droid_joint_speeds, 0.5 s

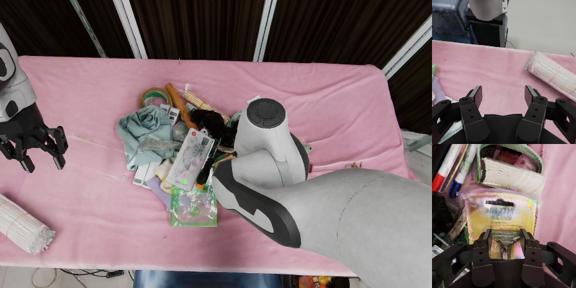R joints 3 16 16 -133 -8 148 41, 484 -70 91, -2 0 -100, -87 -50 2, 38. L joints 13 12 6 -113 3 90 142, 407 409 233, -56 -12 -82, -20 98 0, 59. Camera 252 5 859, 36 2 -93, 8 -100 1

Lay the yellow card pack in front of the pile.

[0.02, -0.18, 0.01, -0.27, 0.07, 0.12, 0.11, 1.00, 0.00, 0.00, 0.00, 0.00, 0.00, 0.00, 0.00, 0.30]
